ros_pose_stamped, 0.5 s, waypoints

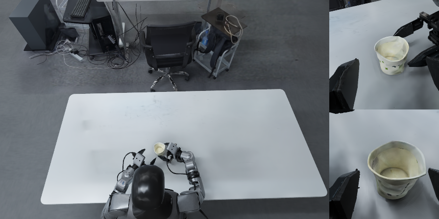R 317 -33 57, 40 83 -38, 90 -44 -2, 79. L 277 42 97, 76 -61 -24, -62 -78 3, 79. Camera -105 -48 1196, 53 0 -85, -1 -100 -1
right_pose: {position: {x: 0.3168, y: -0.0334, z: 0.0572}, orientation: {x: -0.709, y: -0.434, z: -0.467, w: 0.303}}
right_gripper: {position: 0.0791}
left_pose: {position: {x: 0.2771, y: 0.0421, z: 0.0972}, orientation: {x: 0.747, y: -0.252, z: 0.578, w: 0.213}}
left_gripper: {position: 0.0787}

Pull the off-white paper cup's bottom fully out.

right_pose: {position: {x: 0.3296, y: -0.0063, z: 0.0418}, orientation: {x: -0.709, y: -0.438, z: -0.466, w: 0.298}}
right_gripper: {position: 0.0798}
left_pose: {position: {x: 0.2771, y: 0.0420, z: 0.0972}, orientation: {x: 0.747, y: -0.252, z: 0.578, w: 0.213}}
left_gripper: {position: 0.0798}
